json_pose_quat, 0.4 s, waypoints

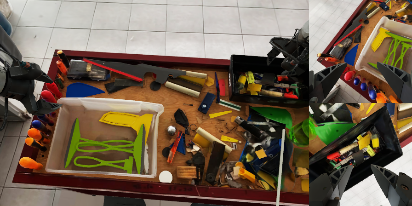R 546 -294 127, 12 5 -99, 55 83 11, 51. L 366 397 167, 31 -35 -88, -86 -51 -9, 90. Camera 87 79 745, 42 4 -90, 8 -100 0
{"right": {"position": [0.546, -0.294, 0.127], "rotation": [0.050, 0.290, 0.955, 0.041], "gripper": 0.051}, "left": {"position": [0.366, 0.397, 0.167], "rotation": [0.077, 0.837, -0.490, 0.229], "gripper": 0.090}}

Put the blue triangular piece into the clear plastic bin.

{"left": {"position": [0.429, 0.375, 0.110], "rotation": [0.034, 0.758, -0.648, 0.068]}}
